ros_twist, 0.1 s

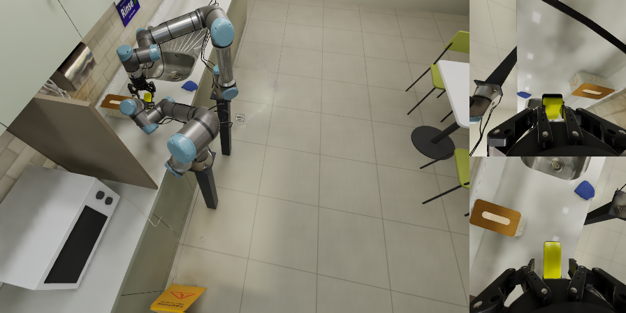R 371 77 266, 0 0 -100, -95 -32 1, 79. L 354 123 253, 23 -67 -71, 95 32 0, 33. Camera -353 928 1293, 10 -47 -87, -98 -21 0

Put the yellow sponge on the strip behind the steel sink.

right_twist: {linear: {x: -0.005, y: 0.002, z: -0.011}, angular: {x: 0.00, y: 0.00, z: 0.00}}
right_gripper: {position: 0.079}
left_twist: {linear: {x: 0.000, y: 0.000, z: 0.000}, angular: {x: 0.00, y: 0.00, z: 0.00}}
left_gripper: {position: 0.000}
